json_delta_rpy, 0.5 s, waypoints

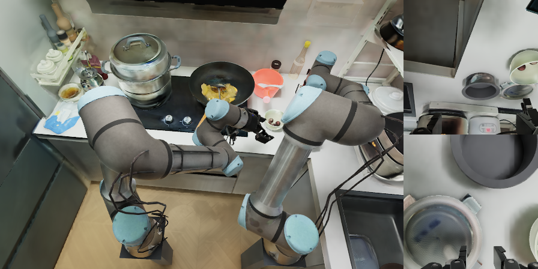R 649 -440 92, -1 0 -100, -39 92 0, 34. L 405 -215 222, 19 -76 -62, 97 24 0, 87. Camera -162 49 1031, 55 1 -84, 4 -100 1

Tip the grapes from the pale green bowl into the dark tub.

{"right": {"position": {"x": 1.3, "y": 3.2, "z": -0.9}, "rotation": {"roll": 0.8, "pitch": 1.9, "yaw": -1.5}}, "left": {"position": {"x": 0.4, "y": -0.7, "z": -1.1}, "rotation": {"roll": 0.0, "pitch": 0.0, "yaw": 0.1}, "grip": 1.00}}
